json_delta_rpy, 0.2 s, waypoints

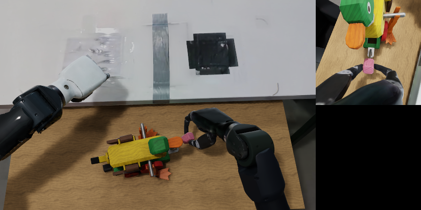R 432 -86 42, -22 38 -90, 92 38 -6, 21, tips 0 104 169, 1 144 186, -13 98 116, -31 103 119, -51 105 116. L 536 160 117, 20 -17 -96, 66 -71 26, 34, tips 37 89 175, 37 141 185, 37 94 119, 53 96 115, 70 102 112. Camera 126 -17 905, 42 2 -91, 4 -100 0

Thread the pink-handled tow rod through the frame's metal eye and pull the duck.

{"right": {"position": {"x": 2.9, "y": -9.5, "z": -5.1}, "rotation": {"roll": 3.3, "pitch": 1.2, "yaw": -0.6}, "grip": 0.00, "thumb": {"thumb_x": 0.0, "thumb_y": -0.2, "thumb_z": 0.1}, "index": {"index_x": 0.0, "index_y": -0.2, "index_z": 0.0}}, "left": {"position": {"x": 0.1, "y": 0.1, "z": 0.0}, "grip": 0.47, "thumb": {"thumb_x": 0.1, "thumb_y": 0.9, "thumb_z": -0.3}, "index": {"index_x": 0.0, "index_y": -0.2, "index_z": 0.0}, "middle": {"middle_x": 0.0, "middle_y": 0.0, "middle_z": -0.1}, "little": {"little_x": -0.1, "little_y": 0.0, "little_z": -0.2}}}
